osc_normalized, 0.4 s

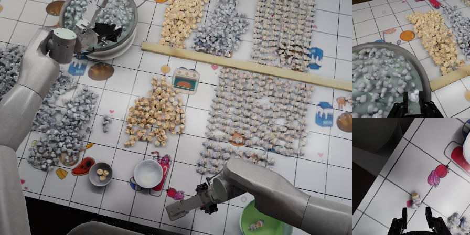R 217 -110 70, -15 21 -97, 82 57 0, 34. L 704 282 141, 71 -27 -65, -36 -93 0, 20. Camera 137 -48 1104, 30 6 -95, 21 -98 0

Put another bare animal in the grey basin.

[-0.002, 0.034, -0.090, 0.000, 0.000, 0.000, 0.07, 0.049, 0.038, -0.046, 0.000, -0.001, -0.004, 0.89]
